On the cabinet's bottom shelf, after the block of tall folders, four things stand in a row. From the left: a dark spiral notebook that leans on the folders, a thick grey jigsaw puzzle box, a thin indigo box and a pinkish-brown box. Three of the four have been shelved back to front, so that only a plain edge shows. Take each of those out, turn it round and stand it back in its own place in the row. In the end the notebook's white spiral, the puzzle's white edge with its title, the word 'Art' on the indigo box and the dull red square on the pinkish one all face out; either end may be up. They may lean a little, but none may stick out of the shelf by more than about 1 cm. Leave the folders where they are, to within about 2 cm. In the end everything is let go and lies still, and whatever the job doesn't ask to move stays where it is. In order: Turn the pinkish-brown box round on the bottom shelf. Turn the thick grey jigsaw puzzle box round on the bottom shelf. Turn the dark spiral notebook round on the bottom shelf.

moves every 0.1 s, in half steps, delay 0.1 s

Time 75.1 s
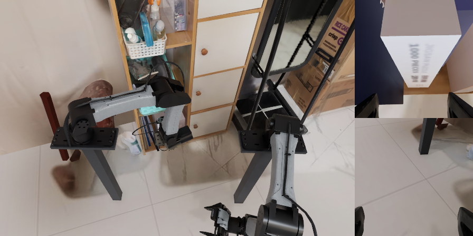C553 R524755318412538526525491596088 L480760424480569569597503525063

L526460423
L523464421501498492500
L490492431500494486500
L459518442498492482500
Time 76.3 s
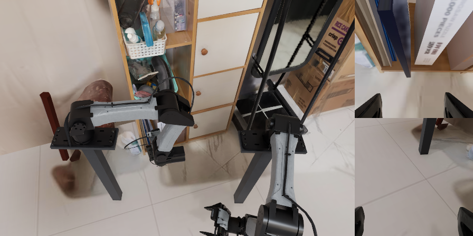C553 R524755318412538526525491596088 L473759407490568573596488525058

L460538504491500509500
L468536502491500509500
L478522498493502507500
L490510497494502505500
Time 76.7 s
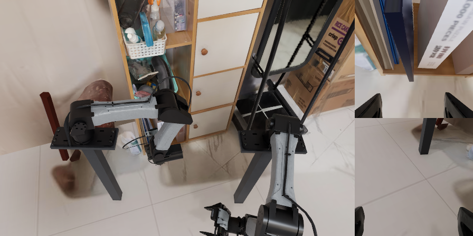C553 R524755318412538526525491596088 L472761410489568573596488526058

L489510493494502505500
L487510493494500505500
L487510493494500505500
L487510491494500505500
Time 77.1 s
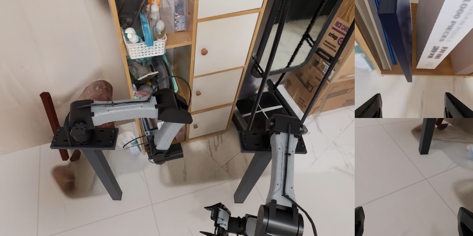C553 R524755318412538526525491596089 L472761410489568573596488526058

L487510491494500505500
L487510491494500503500
L487510493
L485510492494500505500
L485510492494500505500
L485510492494500505500
L485510492494500505500
L485510492494500505500
L485510492494500505500
L487510491
L489510493
L489510493
L470518501495500507500
L449528508491502511500
L439534515488506517500
L435534515485510524500
L447528514486510522500
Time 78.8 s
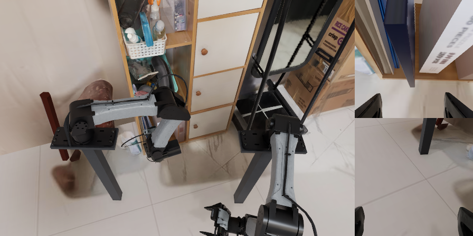C553 R524755318412538526525491596089 L469763414488569572596489527058

L461524514490510515500
L471520511493506509500
L473518509494502505500
L485512506
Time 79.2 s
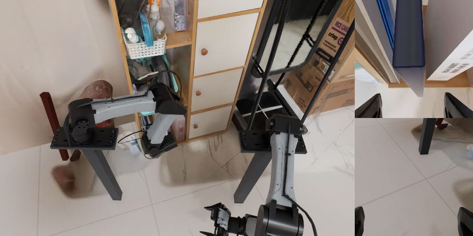C553 R524755318412538526525491596089 L466765419487570571596492526058

L494508503496502500500
L502504500
L506502499498502498500
L510500503500502496500
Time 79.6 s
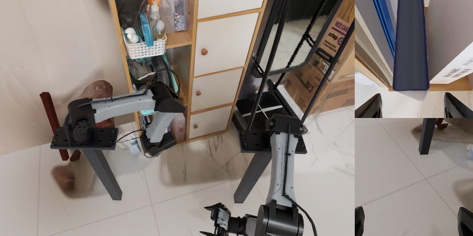C553 R524755318412538526525491596089 L465765420487570571596492526058

L515496504
L515496506502500496500
L513496505
L513496505
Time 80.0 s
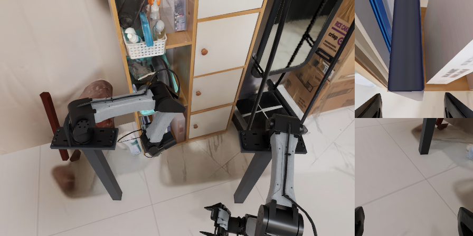C553 R524755318412538526525491596089 L466765420487569571596492525058

L510496503
L510496503
L510496503
L510496503
L510496503
L510496503
L510496503
L508496503
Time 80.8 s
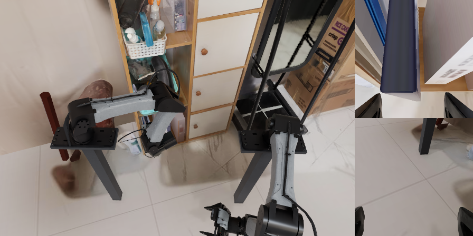C553 R524755318412538526525491596089 L466765421488569571596491525058

L506498501
L504498500
L504498500
hold
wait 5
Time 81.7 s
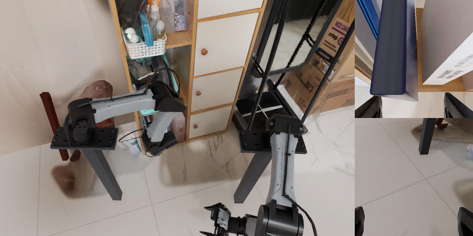C553 R524755318412538526525491596089 L467764421488569571596490526058

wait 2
L493506509498502500508
L486512518498502500508
L478518523496504502500
L466526520493506509500
L466528506491506511460
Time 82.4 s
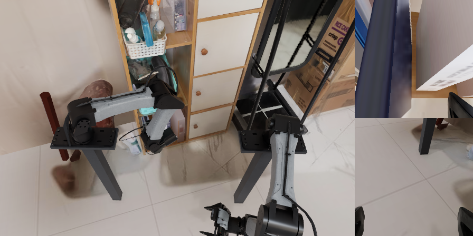C553 R524755318412538526525491596089 L468764425490568572595486526065

L467528494491504511460
L473524489493504507460
L472522487495502507473
L473522489495502507488
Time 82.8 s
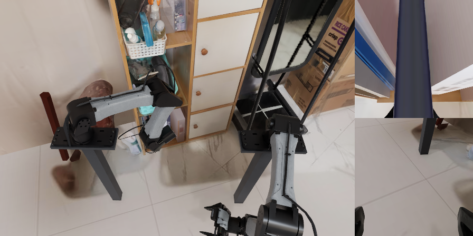C553 R524755318412538526525491596089 L467764426490569572596488525012

L473522489495502507489
L473522489494500505489
L473520489496498504490
L478500482502496504490
L485480473508494503490
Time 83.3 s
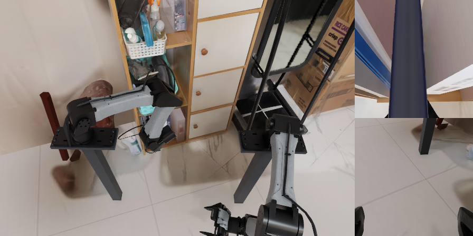C553 R524755318412538526525491596089 L467765426490569572596488525012

L494474466510494501490
L502468466512494499490
L511466469513492494490
L513464470515490492490
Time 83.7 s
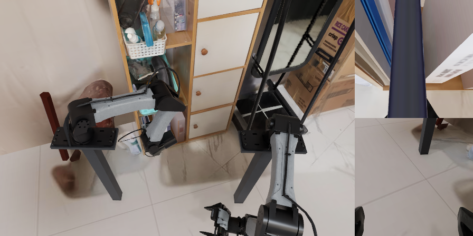C553 R524755318412538526525491596089 L467764420489570570596489526012

L520464464517490490490
L526464459517490488490
L537464452517492486490
L547466449516494484490
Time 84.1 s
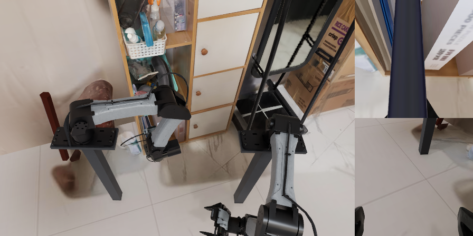C553 R524755318412538526525491596089 L470761410489570570596489526012

L543472469516494482490
L522472465517502486490
L495470456516512498490
L481472460515514504490
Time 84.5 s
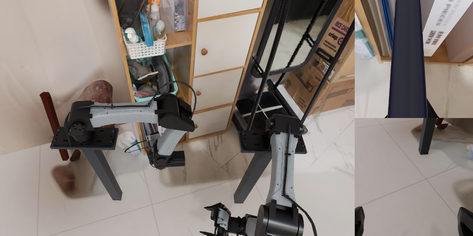C553 R524755318412538526525491596089 L475759401492570571596485525012

L475474456517522506490
L475476456517528506490
L485476453517538508490
L495476456515544508490
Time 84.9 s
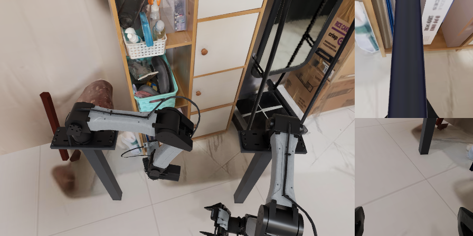C553 R524755318412538526525491596089 L473757390500569573599488511012

L504474459515546508490
L508472461515550510490
L509470459515554512490
L511468456516554514490
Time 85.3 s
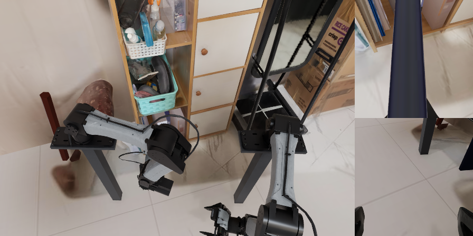C553 R524755318412538526525491596089 L474756380516569571599490486012

L511468456514554515490
L511470455513554513490
L507474453512554515490
L503476451512556517490
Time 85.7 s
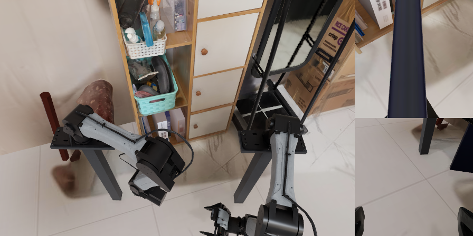C553 R524755318412538526525491596089 L476754372531569565593494463012

L503478453512556517490
L503476453514556515490
L503476455514556515490
L503476455513556513490
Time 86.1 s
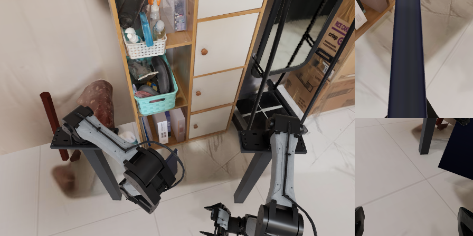C553 R524755318412538526525491596089 L478752361544572554579498438012

L505476453515556512490
L505476451515556512490
L506476449513556511490
L508476449513558511490
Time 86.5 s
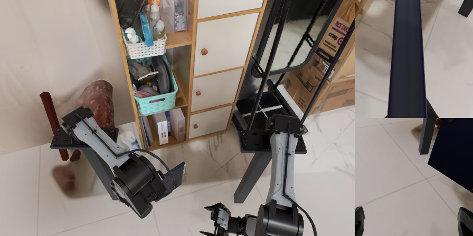C553 R524755318412538526525491596089 L479750350555575538555502417012

L507478451513558511490
L503480451515558510490
L501484454515560510490
L501488454513560511490
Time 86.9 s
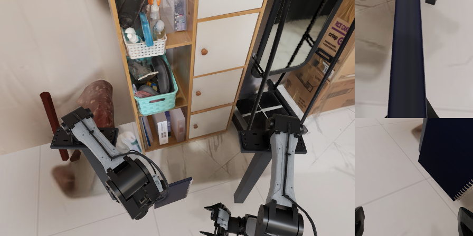C553 R524755318412538526525491596089 L481748340560577521530504405012

L502494464513558511490
L501500472513556513490
L499504474513554513490
L494508483513550513490
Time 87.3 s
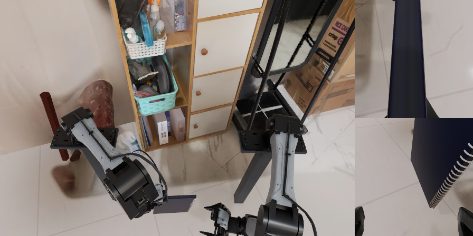C553 R524755318412538526525491596089 L482747332561579507505505400012

L493508489511542511490
L495510492509534509490
L495510494507530505490
L497508494504524504490
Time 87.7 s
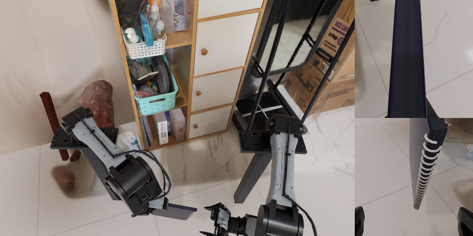C553 R524755318412538526525491596089 L482748328556583496482508402012

L498514498504518502490
L494520505504510502490
L497520508504506502490
L497514510
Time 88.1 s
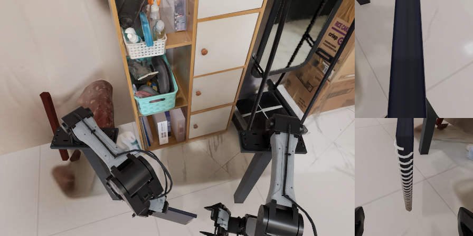C553 R524755318412538526525491596089 L482749326554583492474508404012

L499510510
L497510512
L499510512
L499510512
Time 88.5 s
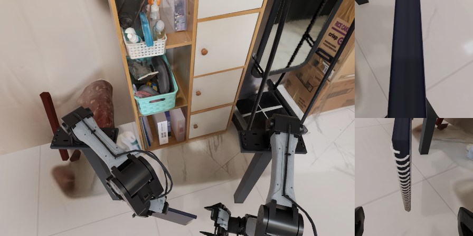C553 R524755318412538526525491596089 L482749325554584491473508404012

L497510512
L497510512
L497510512
L497510512
L497510512
L497510512
L497506510
L498502504
hold
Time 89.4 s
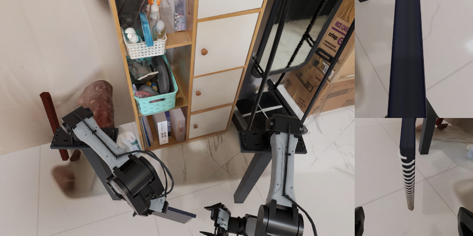C553 R524755318412538526525491596089 L481751327553584493472509404012

hold
R490510521504500500500
R480522540508500499500
R472526555528498495500
R474530571549494489500
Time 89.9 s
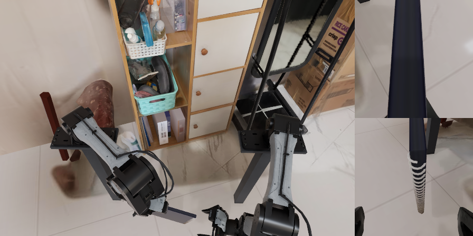C553 R520756317411539524526498597089 L482750327554584492472509404012

R474526557543490485500
R472524539528490485500
R473520531517494488500
R481520530511496491500
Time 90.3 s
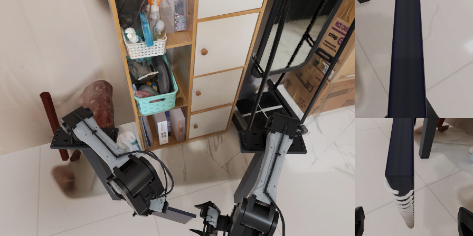C553 R513758321411537527525492596089 L482750327554584492472509404012

R489520527507498493500
R491508511506498497500
R490496497502500500500
R493496495
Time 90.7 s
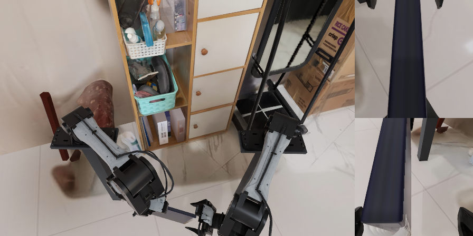C553 R510758323411537527526490596089 L482750327554584492472509404012

R493498495
R493498495
R493498495
R493498495
R493498495
R495498494
R497498494
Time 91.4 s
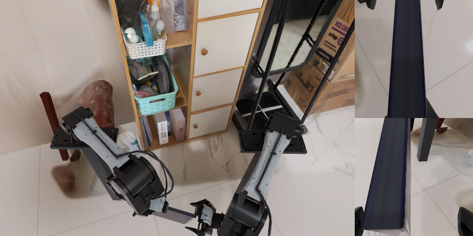C553 R510758323411537528526490596089 L482750327554584492472509404012

R498500496
hold
hold
R500502498500500500460
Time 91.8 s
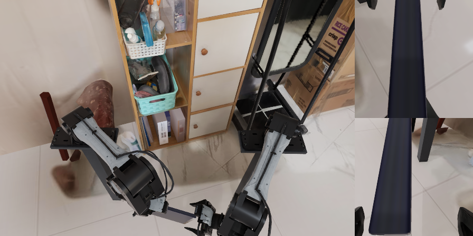C553 R509758323411537528526490596089 L482750327554584492472509404012

R500502498500500500460
R500500498500500500460
R500500500500500500460
R500500500500500500462
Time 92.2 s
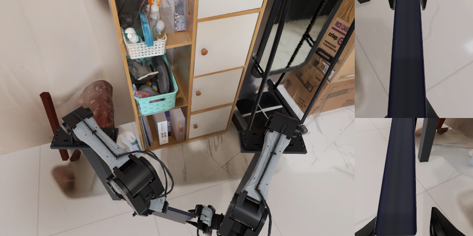C553 R509758323411537528526490596028 L482750327554584492472509404012

R500502502500500500482
R502500504500502500489
R502500504500502500489
R502500504500502500489
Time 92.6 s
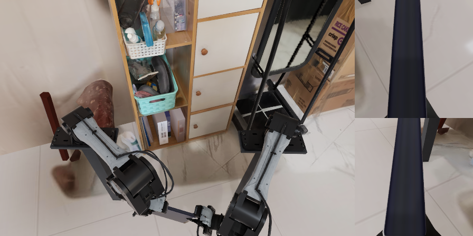C553 R509758322411537527525490596012 L482750327554584493472510404012

R503498506 L498500498498500502540
R503496508500502504490 L494502499498500502540
R503494508 L465496512500498504526
R501488512501504508490 L438492525503498506500
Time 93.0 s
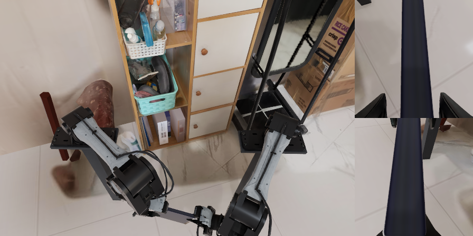C553 R509759322412539526524489596012 L482750327555583493472510404050

R501488512501504508490 L439498531505498508500
R501488512503504508490 L437502535507498507500
R502490514503504508490 L439500531505498506500
R506486532501514506490 L446512518502500504500
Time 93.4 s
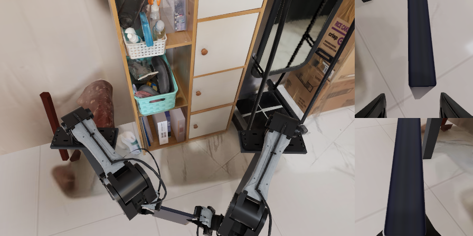C553 R509759321412539525524491597012 L475748329556583492472510404050

R512482551498524502490 L459528509500502500500
R506474576494534501490 L472536503500506500500
R493464581483542506490 L480540500500510502500
R487466566483538508490 L484532502502510504500
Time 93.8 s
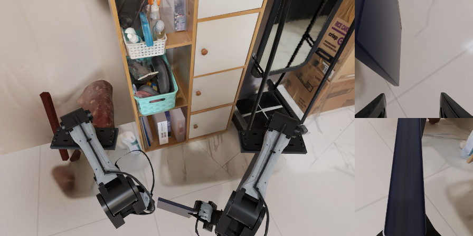C553 R511759329417544535532487594012 L470751329557582490469510405050

R483466566487534506490 L482532500503510506500
R478464571488534503490 L479534496503512508500
R476464573490532503490 L479534494501514508500
R472464574492530503490 L479534496501514508500
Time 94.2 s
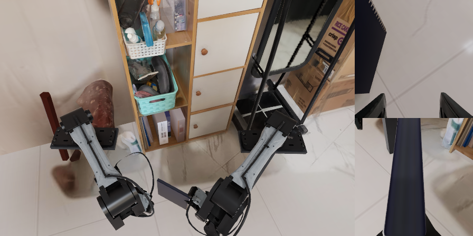C553 R507755340426549546550494586012 L469755328557582489467509406050

R470466574494528501490 L478534498501514508500
R469466580498528496490 L478536498503514508500
R480472557502518498490 L480528500503512508500
R480474555502518496490 L482526498503512508500
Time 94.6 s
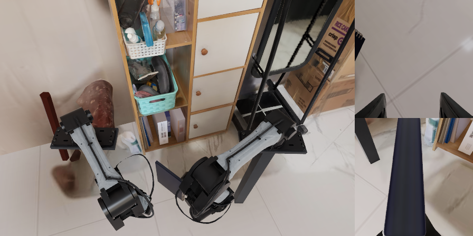C553 R503752351435553554563498577012 L468759328556582486464509407050

R477474561499520494490 L482526498503512508500
R470472578499526492490 L482530500503512508500
R477474563501520494490 L480526502503510508500
R472476555502516496490 L482520502503508508500
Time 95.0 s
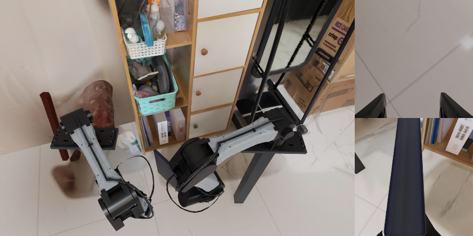C553 R498750363446558561574498567012 L467762328555582485462509408050

R464478554500516496490 L486514502501506506500
R448474560496520498490 L486512502501506506500
R451474550498518502490 L486512504503506508500
R443474549498518504490 L486510504503506508500
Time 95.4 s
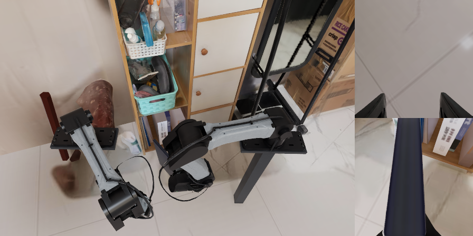C553 R495749371455563564580495560012 L467763328555582485461509408050

R444476557498520502490 L488510503503506506500
R441476569496524502490 L488510503503504506500
R448474560498520504490 L488510503503504506500
R444476557499522506490 L488510503501504506500
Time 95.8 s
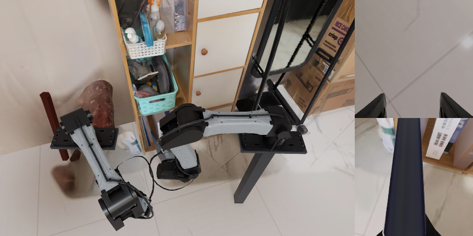C553 R488748382466567566587495549012 L467763328555582485461509408050

R442480557496522504490 L491510505503504506500
R436480557497524508490 L489510505503504508500
R436474559497526512490 L489510507503502508500
R448472540502518514490 L491510505503502506500
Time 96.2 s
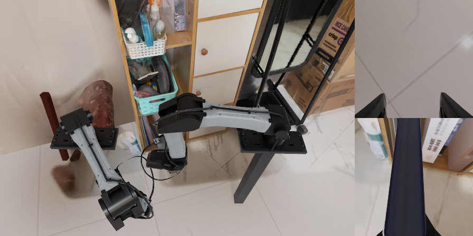C553 R483748391477571567591492540012 L467763328555582485461509409050

R463484528501514510490 L491510505501504506500
R476496521503512506490 L491510505503504506500
R482502522502512504490 L489510507503504508500
R491508523504512504490 L489510507503502508500
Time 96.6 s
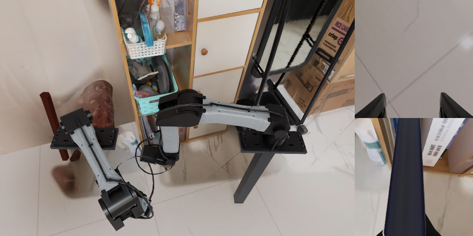C553 R479748395481572567593492535012 L467763328555582484461509409050

R502514520504510500490 L489510507503502508500
R512522517504510498490 L489510507503502508500
R516526516504510496490 L489510507503502508500
R515522512504508498490 L489510507503502508500
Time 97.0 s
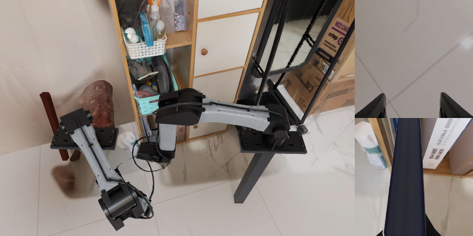C553 R477749397483572567595493532012 L467763328555582484460509409050

R507512509504504500490 L492508505501502506500
R499506508506502501490 L492508505
R497506506506502501490 L492506505
R499506508506502501490 L492506505
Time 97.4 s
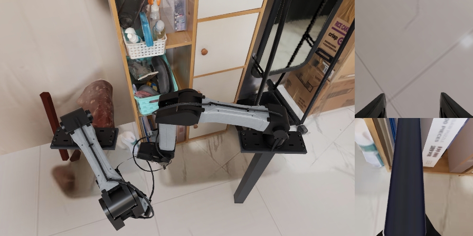C553 R477750398484573566595492531012 L467764328554582484460509409050

R503506508506502501490 L492506505
R509508507506502499490 L492506505
R509508507508502499490 L492506505
R509508507508502499490 L492506505
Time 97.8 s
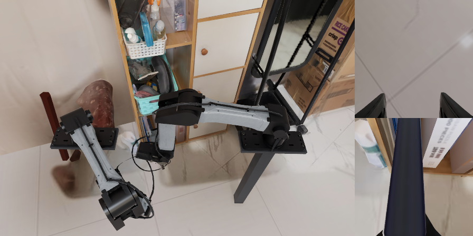C553 R476750398484573566595493531012 L467764328554583484460509409050

R509508507508502499490 L492506505
R509508507508502499490 L494506505
R509508507508502499490 L496504504
R509504507506502499490 L496504504
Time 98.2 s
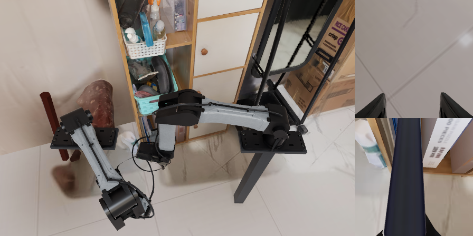C553 R476751398484573566595493531012 L466764328553583484460508409050

R503498506506502499490 L496502504
R498496504 L496502504
R496496504 L496502504
R498496504 L496502504
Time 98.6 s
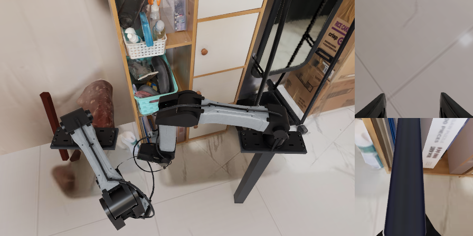C553 R477751399484572568595492530012 L466764328553583484460508409050

L496502504
L496502504
L496502504
L498502504
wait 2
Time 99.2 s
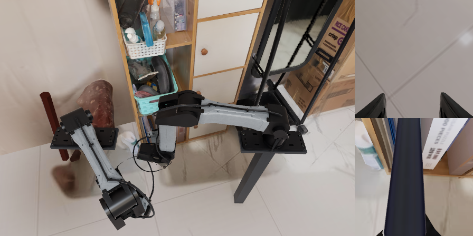C553 R477751399484571568595492530012 L466764328553584484459508409050

hold
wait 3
R499502508498500498490
R498504518495500494490
R493504527495500494490
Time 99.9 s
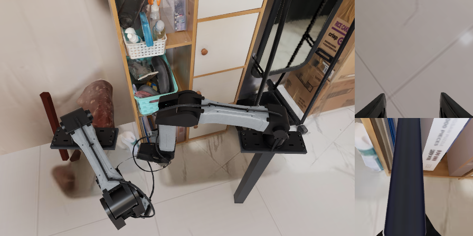C553 R477751400485571569595492530012 L466764329552584484459509409050

R491508529493500495490
R491510523494498497490
R494512517494498497490
R494510519496498498490
